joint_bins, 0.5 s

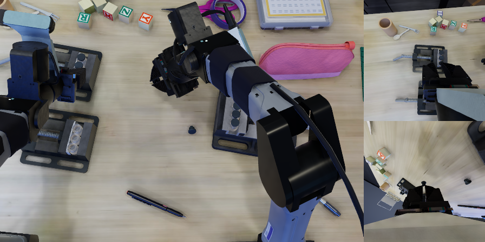R joints 24 113 81 -37 -18 86, 392 -7 61, 19 42 -89, -81 -44 -39, 10. L joints -6 88 43 0 2 0, 407 198 77, 69 -10 -71, -13 -99 1, 31. Camera 8 -2 859, 33 -7 -94, -1 -100 7

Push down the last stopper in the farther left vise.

135 71 47 207 129 99 0 121 126 178 24 148 94 84
